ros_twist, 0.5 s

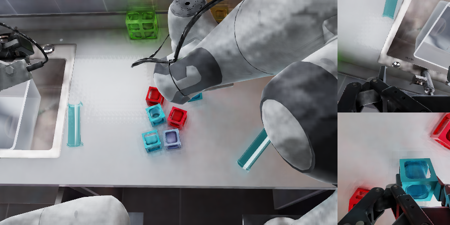R 417 -2 62, -4 -3 -100, -19 98 -3, 45. L 349 402 313, 27 11 -96, -39 92 0, 88. Camera -2 2 912, 37 7 -92, 2 -100 -7

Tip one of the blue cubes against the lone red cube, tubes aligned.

right_twist: {linear: {x: 0.032, y: -0.001, z: -0.002}, angular: {x: -0.18, y: 0.41, z: 0.56}}
right_gripper: {position: 0.004}
left_twist: {linear: {x: 0.000, y: 0.000, z: 0.000}, angular: {x: 0.00, y: 0.00, z: 0.00}}
left_gripper: {position: 0.088}
